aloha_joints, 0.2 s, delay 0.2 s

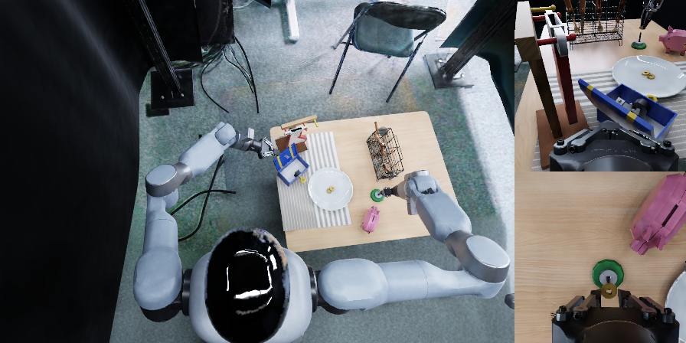R joints 13 5 -83 82 -98 37 11, 357 -580 83, 21 2 -98, -8 100 0, 23. L joints 0 -79 60 -40 -43 -7 52, 537 -143 89, -7 -82 -57, -100 9 0, 0. Camera 33 -9 1393, 31 -2 -95, -2 -100 1
[0.005, -1.379, 1.052, -0.698, -0.751, -0.127, 0.908, 0.00, 0.229, 0.082, -1.443, 1.426, -1.709, 0.650, 0.198, 0.23]

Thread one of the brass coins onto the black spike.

[0.005, -1.379, 1.052, -0.698, -0.751, -0.127, 0.908, 0.00, 0.362, 0.088, -1.591, 1.425, -1.693, 0.633, 0.195, 0.10]
